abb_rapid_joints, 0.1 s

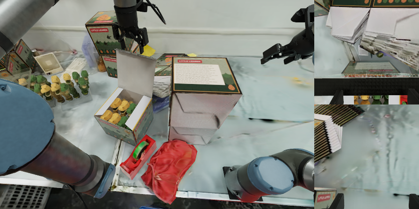R joints -72 -55 -112 -78 84 14, 376 -435 420, 46 2 -89, 4 -100 0, 87. L joints -104 -90 -77 -104 91 6, 431 143 422, 1 0 -100, -34 -94 0, 88. Camera -118 0 756, 61 4 -79, 6 -100 -1
T_ROB_R: MoveAbsJ [-71.9,-54.9,-111.9,-78.0,83.7,14.2], vmax, fine, tool0;
T_ROB_R: g_MoveTo 87.0;
T_ROB_L: MoveAbsJ [-103.9,-89.8,-77.4,-103.8,91.1,6.0], vmax, fine, tool0;
T_ROB_L: g_MoveTo 87.6;

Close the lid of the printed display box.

T_ROB_L: MoveAbsJ [-103.9,-90.5,-77.0,-103.7,91.1,5.9], vmax, fine, tool0;
